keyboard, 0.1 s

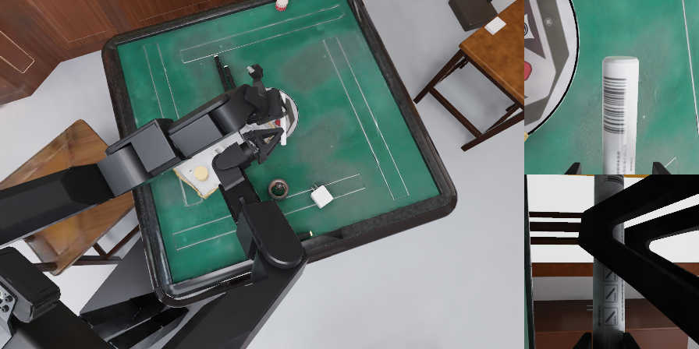R 37 789 327, 85 -10 52, -11 -99 -2, 14. L 40 779 381, 59 78 21, 80 -60 1, 33. Camera 926, -1 97 26, 100 1 0

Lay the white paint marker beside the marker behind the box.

R> x6 L> d1 f2
